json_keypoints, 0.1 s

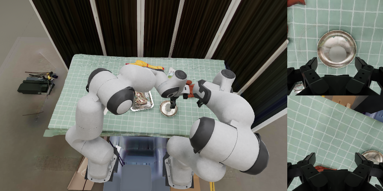R 346 -399 193, 0 0 -100, -39 92 0, 85. L 386 -187 112, 0 0 -100, -100 -5 0, 81. Camera -178 -7 1168, 49 2 -87, 7 -100 2
{"right": {"points": [346.2, -398.6, 312.6, 366.1, -447.5, 192.7, 325.6, -350.6, 192.5]}, "left": {"points": [385.6, -186.6, 231.5, 335.6, -189.7, 111.4, 436.4, -184.1, 111.7]}}

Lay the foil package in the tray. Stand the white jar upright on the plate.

{"right": {"points": [346.3, -399.0, 312.6, 366.0, -447.7, 192.6, 325.4, -350.8, 192.6]}, "left": {"points": [383.1, -183.6, 235.5, 331.9, -186.3, 115.7, 432.9, -181.1, 115.2]}}
